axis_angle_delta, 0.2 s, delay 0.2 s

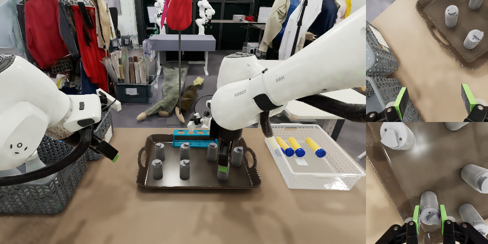R 519 -130 61, 0 1 -100, 95 -32 0, 35. L 478 228 142, 48 -20 -85, -52 -85 -9, 85. Camera -17 0 532, 86 0 -51, 1 -100 0

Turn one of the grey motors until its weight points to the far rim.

right position: 0.0 0.1 0.1; rotation: 0.72 0.11 -0.69 0.2; gripper: 5.4
